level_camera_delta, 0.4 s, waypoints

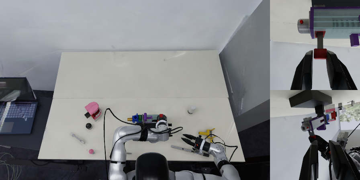R 253 1015 229, -84 27 47, -52 -16 -84, 16. L 133 984 338, 7 68 73, -100 9 1, 18. Camera 1138, -1 89 45, 100 1 0

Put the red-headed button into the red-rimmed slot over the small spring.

R500500500500500500499 L501510499499500500482
